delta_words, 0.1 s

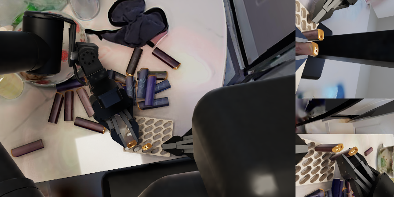R 53 844 79, -83 56 -4, -6 -1 100, 0. L -44 812 96, 40 53 -75, -88 -2 -48, 21. Camera 874, 0 97 22, 100 0 0

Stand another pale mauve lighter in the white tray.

R right 4 down 7 near 1 tipright 1 L right 2 down 3 away 1 tipaway 0 close 6
